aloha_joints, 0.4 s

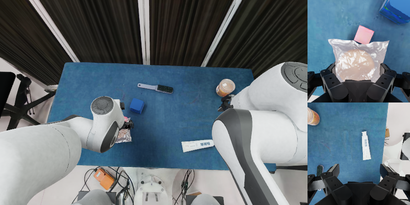R joints 1 -41 1 -153 1 113 44, 335 -240 322, 1 0 -100, -100 -3 -1, 85. L joints -9 -1 -5 -163 -1 161 -68, 347 167 69, -2 0 -100, 17 -98 0, 80. Camera 181 7 883, 36 0 -93, 4 -100 2
[-0.158, -0.010, -0.079, -2.844, -0.011, 2.812, -1.181, 0.94, 0.013, -0.707, 0.014, -2.663, 0.011, 1.966, 0.776, 1.00]

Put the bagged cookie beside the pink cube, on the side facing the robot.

[-0.179, -0.062, -0.103, -2.899, -0.011, 2.836, -1.226, 0.94, 0.013, -0.707, 0.014, -2.663, 0.011, 1.966, 0.776, 1.00]
